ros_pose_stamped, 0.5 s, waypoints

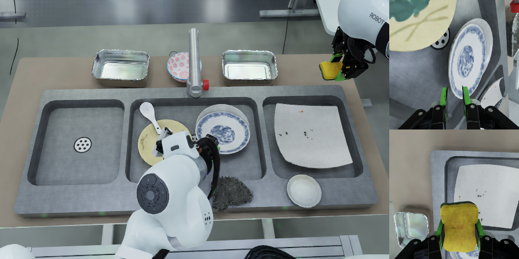R 515 -406 233, -1 0 -100, -100 -7 1, 44. L 349 -74 87, 56 -40 -72, 64 -33 69, 22. Camera -4 4 878, 48 -3 -88, -4 -100 2
right_pose: {position: {x: 0.5154, y: -0.4058, z: 0.2335}, orientation: {x: 0.732, y: -0.681, z: -0.003, w: 0.003}}
right_gripper: {position: 0.0444}
left_pose: {position: {x: 0.3495, y: -0.0740, z: 0.0870}, orientation: {x: 0.802, y: 0.466, z: 0.154, w: 0.339}}
left_gripper: {position: 0.0215}

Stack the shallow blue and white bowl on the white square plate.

right_pose: {position: {x: 0.5154, y: -0.4058, z: 0.2334}, orientation: {x: 0.732, y: -0.681, z: -0.003, w: 0.003}}
right_gripper: {position: 0.0047}
left_pose: {position: {x: 0.3524, y: -0.0624, z: 0.0793}, orientation: {x: 0.798, y: 0.476, z: 0.160, w: 0.334}}
left_gripper: {position: 0.0222}
